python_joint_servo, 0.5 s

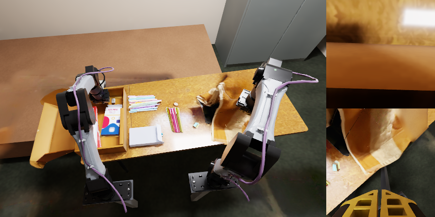R joints -33 80 85 -86 1 7, 209 -368 238, 12 -10 -99, -64 -77 0, 0. L joints 7 132 103 -50 1 3, 480 282 26, 19 0 -98, 6 -100 1, 20. Camera -128 -14 854, 53 -3 -85, -10 -99 -2
right.servo_j([-0.570, 1.400, 1.488, -1.500, 0.020, 0.119])
right.gripper.move(0.000)
left.servo_j([0.120, 2.304, 1.790, -0.872, 0.019, 0.049])
left.gripper.move(0.020)

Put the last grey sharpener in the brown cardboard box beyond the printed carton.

left.servo_j([0.124, 2.312, 1.788, -0.856, 0.007, 0.036])
left.gripper.move(0.033)
